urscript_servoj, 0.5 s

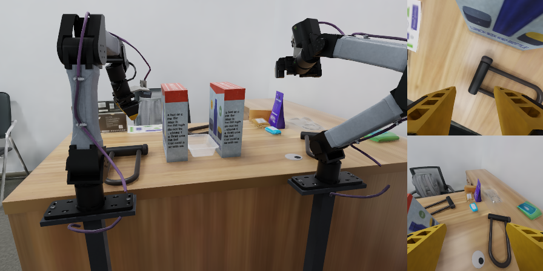R joints 17 41 51 -34 33 11, 260 -345 316, 89 -30 -34, -30 -95 4, 92. L joints -8 103 91 -64 9 60, 383 250 163, 23 -19 -95, -92 -37 -14, 57. Camera -604 174 372, 93 -20 -30, -21 -98 0
servoj([0.3031, 0.7098, 0.8960, -0.6011, 0.5835, 0.1978]) # right
rq_move(2) # right
servoj([-0.1460, 1.7944, 1.5918, -1.1112, 0.1561, 1.0450]) # left
rq_move(99) # left

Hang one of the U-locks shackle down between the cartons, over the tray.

servoj([0.3029, 0.6997, 0.9019, -0.6094, 0.5858, 0.1854]) # right
rq_move(1) # right
servoj([-0.1274, 2.0824, 1.7975, -1.3348, 0.0773, 1.3356]) # left
rq_move(100) # left
